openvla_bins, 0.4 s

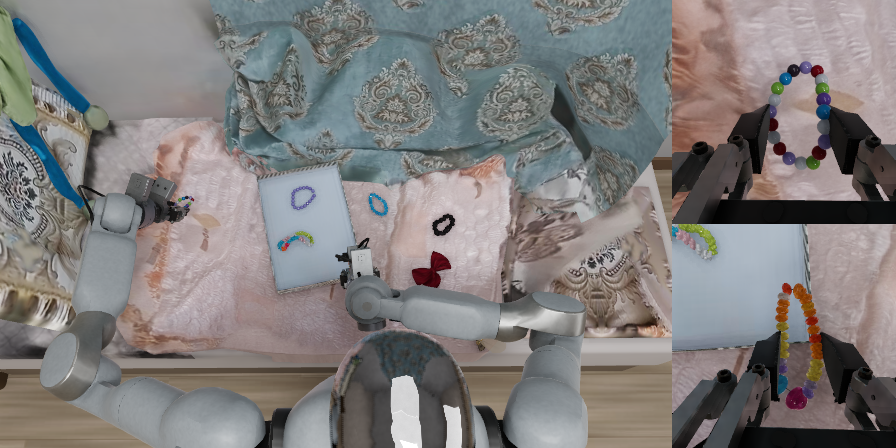R 52 113 1408, -4 -12 99, 99 -11 2, 31. L -406 -44 1479, 21 -9 97, 92 36 -17, 41. Camera 1427, -1 -39 -92

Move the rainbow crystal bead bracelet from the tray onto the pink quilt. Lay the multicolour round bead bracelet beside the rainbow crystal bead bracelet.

179 181 116 129 145 170 0 128 128 128 128 128 128 0
